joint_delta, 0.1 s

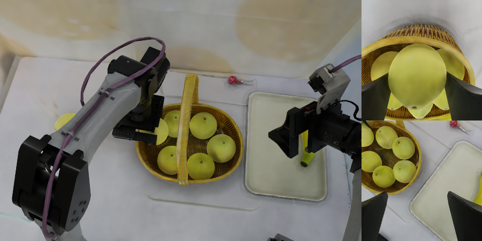R joints -25 66 69 -61 -47 -36, 263 -232 245, 64 51 -57, 50 -84 -19, 84. L joints -25 108 89 -72 -3 -106, 312 57 99, 0 7 -100, 99 -16 -1, 69. Camera 3 4 864, 40 -2 -92, -1 -100 2

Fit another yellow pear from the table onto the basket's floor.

R500500500500500500501 L498493473522500498486
